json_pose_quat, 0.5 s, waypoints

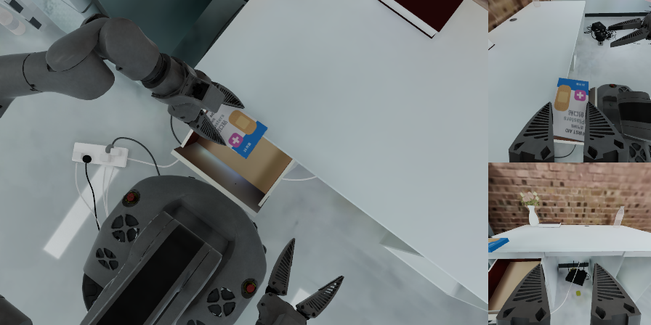R 343 -269 40, 94 -2 -35, -2 -100 0, 119. L 475 65 50, 14 -53 -83, -98 -19 -4, 83. Camera 342 -71 890, 10 7 -99, 60 -80 0
{"right": {"position": [0.343, -0.269, 0.040], "rotation": [0.005, 0.821, -0.009, 0.571], "gripper": 0.119}, "left": {"position": [0.475, 0.065, 0.050], "rotation": [0.167, 0.735, -0.615, 0.234], "gripper": 0.083}}

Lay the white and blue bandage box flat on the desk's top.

{"left": {"position": [0.563, 0.074, 0.062], "rotation": [0.176, 0.744, -0.603, 0.229], "gripper": 0.079}}
